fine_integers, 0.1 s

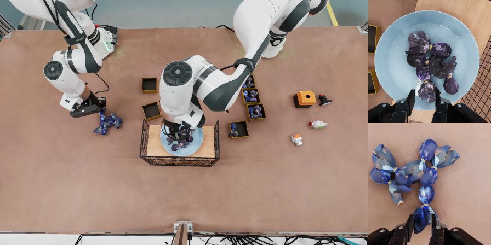R 421 -436 51, 0 1 -100, 28 -96 -1, 30. L 603 -33 221, 12 -11 -99, 96 28 9, 35. Camera 825 29 934, -35 -2 -94, 0 100 -2
42074,-43604,5065,-30966,-4493,-69,2988,60323,-3252,22139,17952,23798,-167,3476

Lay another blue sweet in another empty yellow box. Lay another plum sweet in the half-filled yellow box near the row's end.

43167,-43769,2402,-31048,-4645,70,2937,60582,-3159,19243,17894,23911,-197,3477
